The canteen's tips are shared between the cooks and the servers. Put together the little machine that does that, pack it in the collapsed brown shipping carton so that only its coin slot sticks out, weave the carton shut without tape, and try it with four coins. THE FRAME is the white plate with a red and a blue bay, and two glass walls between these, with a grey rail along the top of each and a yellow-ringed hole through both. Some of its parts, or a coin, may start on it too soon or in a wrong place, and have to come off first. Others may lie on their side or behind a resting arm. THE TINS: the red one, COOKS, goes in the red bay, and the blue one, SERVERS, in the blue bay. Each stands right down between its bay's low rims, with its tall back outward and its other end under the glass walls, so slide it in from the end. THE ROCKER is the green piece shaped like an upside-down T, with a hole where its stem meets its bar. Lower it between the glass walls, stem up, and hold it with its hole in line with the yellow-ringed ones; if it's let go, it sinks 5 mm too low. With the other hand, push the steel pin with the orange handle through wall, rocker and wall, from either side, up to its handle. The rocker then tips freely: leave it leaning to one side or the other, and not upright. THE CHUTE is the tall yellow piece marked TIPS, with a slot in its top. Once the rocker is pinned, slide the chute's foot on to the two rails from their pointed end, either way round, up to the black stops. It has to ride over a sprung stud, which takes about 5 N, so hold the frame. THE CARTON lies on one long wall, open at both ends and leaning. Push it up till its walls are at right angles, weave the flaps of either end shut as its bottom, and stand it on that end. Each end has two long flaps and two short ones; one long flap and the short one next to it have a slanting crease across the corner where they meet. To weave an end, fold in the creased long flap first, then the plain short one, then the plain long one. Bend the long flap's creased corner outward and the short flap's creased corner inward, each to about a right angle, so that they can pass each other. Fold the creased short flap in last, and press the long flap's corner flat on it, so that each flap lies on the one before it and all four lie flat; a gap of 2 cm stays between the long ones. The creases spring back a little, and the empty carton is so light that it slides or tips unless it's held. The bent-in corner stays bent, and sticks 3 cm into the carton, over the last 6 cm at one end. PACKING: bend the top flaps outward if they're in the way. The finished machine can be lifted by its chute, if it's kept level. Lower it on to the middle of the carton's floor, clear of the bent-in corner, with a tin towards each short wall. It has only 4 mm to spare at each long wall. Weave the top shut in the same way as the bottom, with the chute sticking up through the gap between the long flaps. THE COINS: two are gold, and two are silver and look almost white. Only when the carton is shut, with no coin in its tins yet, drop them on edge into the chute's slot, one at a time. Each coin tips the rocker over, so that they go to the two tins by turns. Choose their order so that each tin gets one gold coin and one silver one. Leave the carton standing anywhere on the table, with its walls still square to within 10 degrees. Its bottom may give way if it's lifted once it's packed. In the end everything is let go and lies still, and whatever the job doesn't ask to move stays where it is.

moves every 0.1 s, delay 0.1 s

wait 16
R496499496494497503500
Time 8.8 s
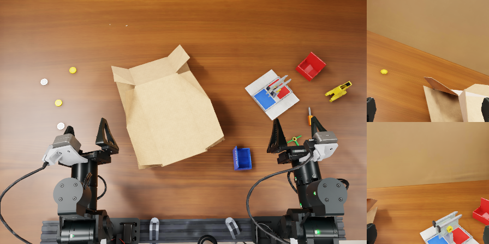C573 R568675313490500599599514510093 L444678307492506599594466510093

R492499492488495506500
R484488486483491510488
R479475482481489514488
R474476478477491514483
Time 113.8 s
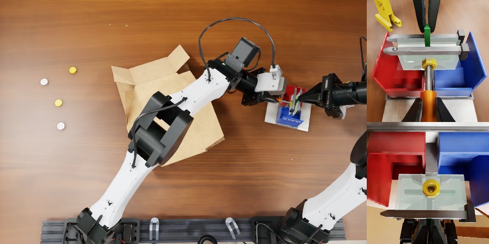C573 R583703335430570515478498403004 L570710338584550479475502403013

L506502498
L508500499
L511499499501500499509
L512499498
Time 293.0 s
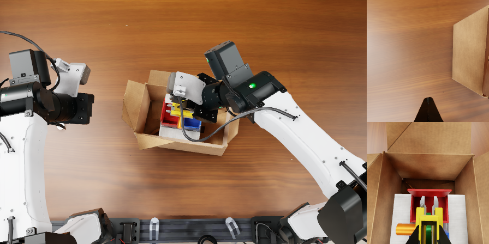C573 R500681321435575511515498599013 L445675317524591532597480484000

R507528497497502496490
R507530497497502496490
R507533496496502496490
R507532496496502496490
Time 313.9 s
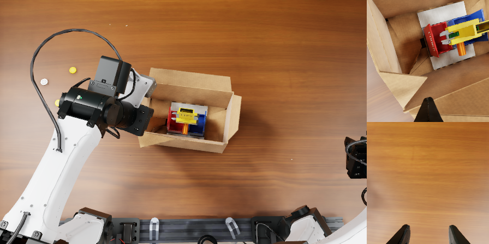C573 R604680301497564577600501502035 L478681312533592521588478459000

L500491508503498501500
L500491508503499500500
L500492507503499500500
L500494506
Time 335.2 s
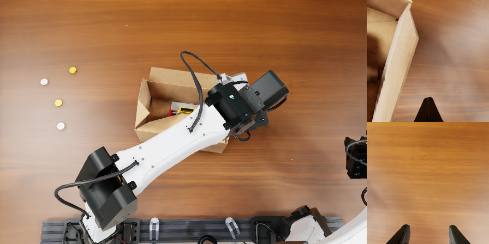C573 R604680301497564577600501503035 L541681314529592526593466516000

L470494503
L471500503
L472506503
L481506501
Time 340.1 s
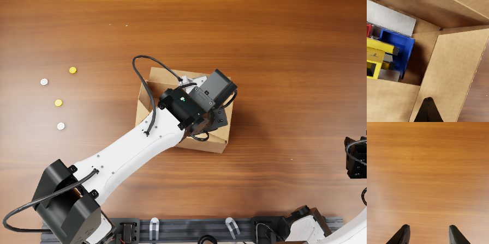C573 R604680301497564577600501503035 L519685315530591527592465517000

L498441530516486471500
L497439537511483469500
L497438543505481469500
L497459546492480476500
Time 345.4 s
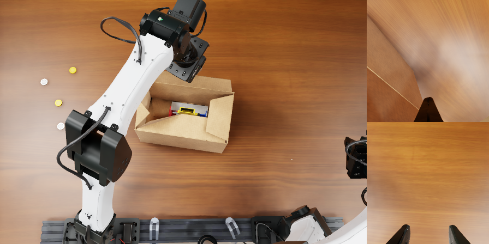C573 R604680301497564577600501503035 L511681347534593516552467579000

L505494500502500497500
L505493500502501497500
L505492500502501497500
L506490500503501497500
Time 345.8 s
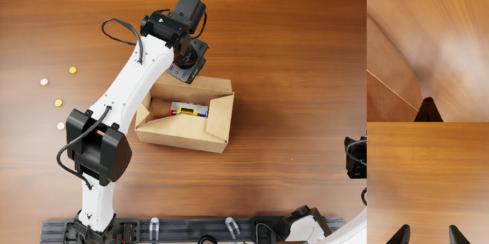C573 R604680301497564577600501503035 L511682347534593515552468579000

L506490500503501497500
L505490499502501497500
L505489500502501497500
L506489500503501497500
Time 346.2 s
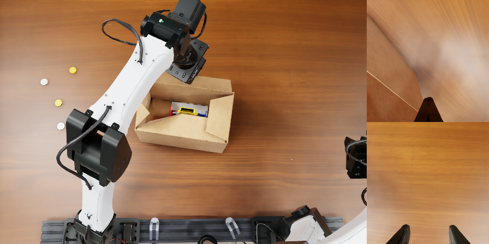C573 R604680301497564577600501503035 L511683347534593515552468579000

L506489500503501497500
L506489499502501498500
L505489499502501498500
L505489500503501497500
L508483501503501497500
L510478500502501498500
L510478502503500497500
L510483506504500497500
L508495503502500498500
L507498503502500498500
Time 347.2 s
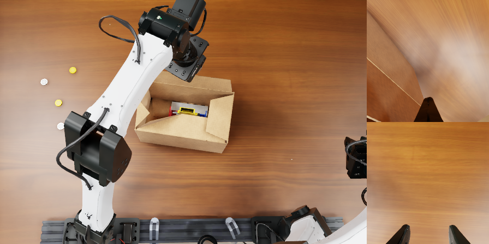C573 R604680301497564577600501503035 L511679347534593516552467579000

L505501503502500498500
L504504501
L503502499
L504496500
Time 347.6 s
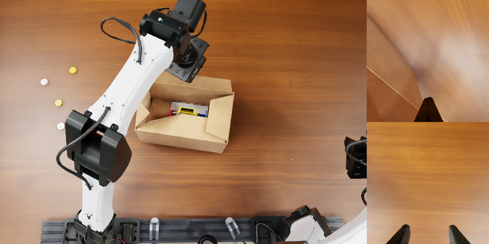C573 R604680301497564577600501503035 L511681347534593516552467579000

L505492501502500498500
L505491501503500497500
L505491501503500497500
L505491500502500498500
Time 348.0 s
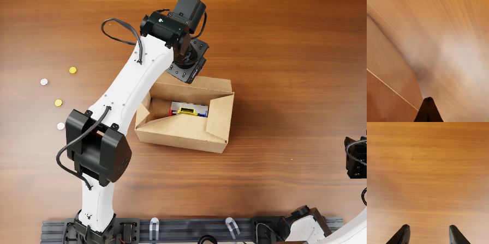C573 R604680301497564577600501503035 L511682347534593516552468579000

L505490500502501498500
L505490501502500498500
L505490501502500498500
L505490501502500498500
L504490501502500498500
L504490501502500498500
L504490501502500498500
L504490501502500498500
L506485502502500498500
L507480503502500498500
L508484504503500498500
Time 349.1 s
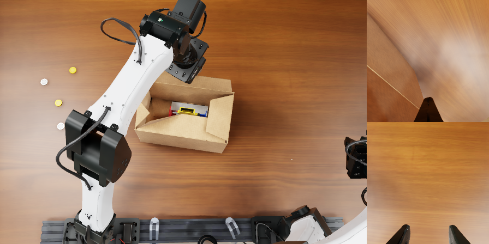C573 R604680301497564577600501503035 L511680347534593516552467579000

L507494502
L504505500
L503508500
L501511499
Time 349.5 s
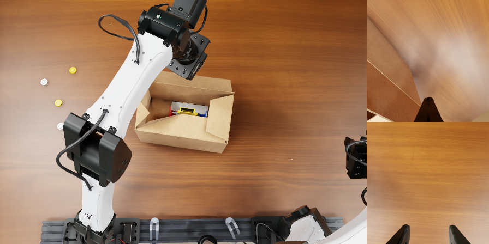C573 R604680301497564577600501503035 L512677348536592518551464578000

L500513497
L500509497
L500503498
hold
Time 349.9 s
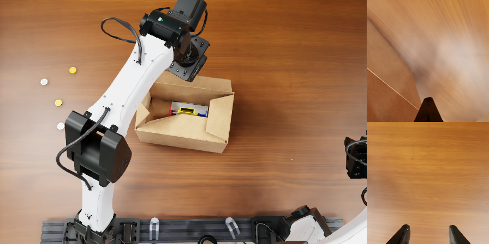C573 R604680301497564577600501503035 L512680348535592517551466579000

hold
hold
L501501499
hold
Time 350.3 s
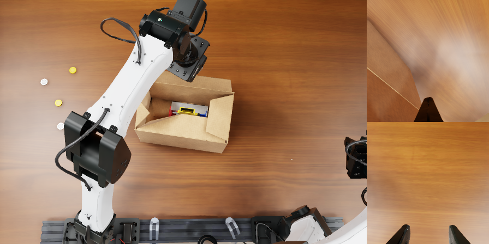C573 R604680301497564577600501503035 L512680348535592518551465578000

hold
hold
L501501489
L502502479
L501501470
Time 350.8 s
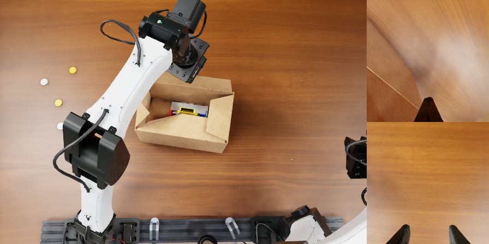C573 R604680301497564577600501503035 L512680347535592518551465578000

L500500469
L497507469
L496513471
L497513481497500502500
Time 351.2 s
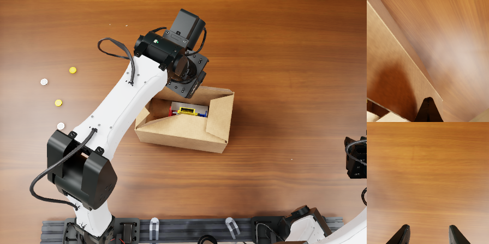C573 R604680301497564577600501503035 L512680336538591519551463578000

L498516485497500502500
L499518487
L499521485
L499516488498500502500
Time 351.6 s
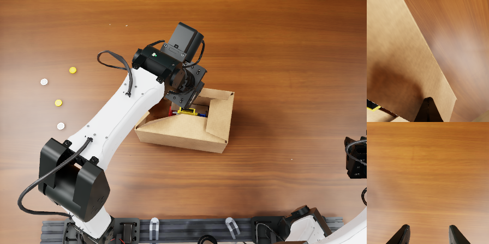C573 R604680301497564577600501503035 L511683332538591519550463578000

L499516492498500502500
L500516493498500502500
L500517494498501503500
L500518494498501503500
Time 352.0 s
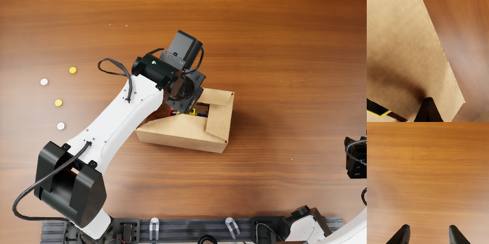C573 R604680301497564577600501503035 L511686330538590519550462578000

L500518494498501503500
L499518494498500503500
L499516495498500503500
L499513496498500503500
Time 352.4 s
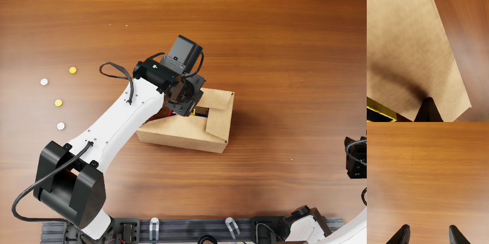C573 R604680301497564577600501503035 L511688329539590519550462578000

L499513496497500503500
L499513496497501503500
L499513496497501503500
L499513496497500503500
L499513496497500503500
L499513496497500503500
L499513496497500503500
L499513496497500503500
L499513496497501503500
L499513496497501503500
L499513496497500503500
L499513496497500503500
L499513496497500503500
L499513496497500503500
L499516496497501503500
L499519496497501503500
L500522496497500504500
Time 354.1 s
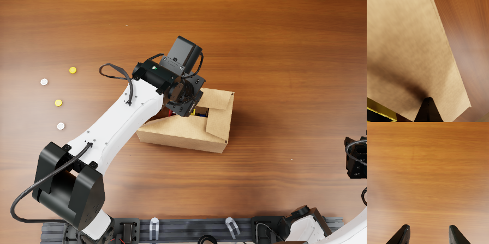C573 R604680301497564577600501503035 L511688329539590520550461577000

L499524496496500504500
L499521497496500504500
L499520497496500504500
L499519497496500504500
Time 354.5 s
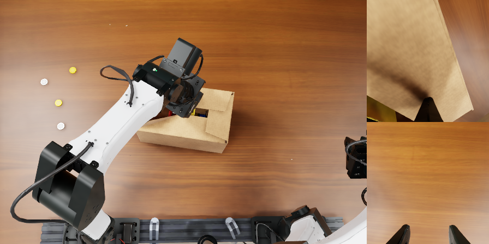C573 R604680301497564577600501503035 L511689329539590520550461577000

L499519497496500504500
L499519497496501504500
L499519497496501504500
L499519497496500504500
L499519497496500504500
L499519497496500504500
L499519497496500504500
L499519497496500504500
L499518497496500504500
L499516497497500503500
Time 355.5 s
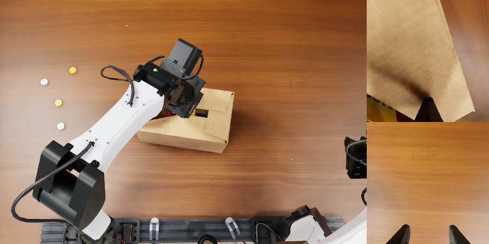C573 R604680301497564577600501503035 L511690329539590520550461577000

L499514497497500503500
L499514497497501503500
L499514497497501503500
L499514497497500503500
L499514497497500503500
L499514497497500503500
L499514497497501503500
L499514497497501503500
L499514497497500503500
L499514497497500503500
L497488499499500501500
L496462500501500500500
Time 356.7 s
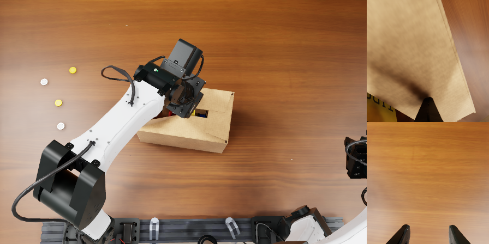C573 R604680301497564577600501503035 L511690329539590520550461577000

L487437502502497499500
L482415510507495497500
L474410512508492496500
L466411513509489496500
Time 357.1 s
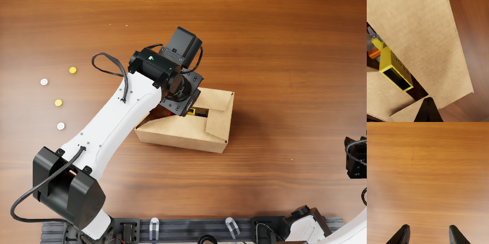C573 R604680301497564577600501503035 L507678326534593513551470581000

L451425513509485496500
L439440511508481497500
L432461508505479498500
L433474506505478499500
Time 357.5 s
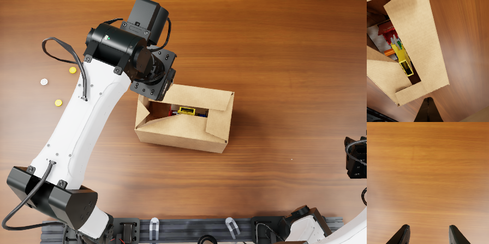C573 R604680301497564577600501503035 L494661328532593519539469587000

L445492504505482499500
L455509500503485500500
L463526500503488500500
L465537500503488500500
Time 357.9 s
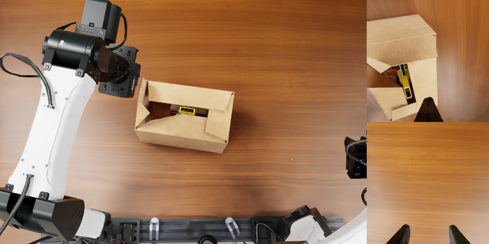C573 R604680301497564577600501503035 L474663331527592527519467593000

L474534500502491500500
L483526501502493500500
L500515501504496499500
L510509499504497499500
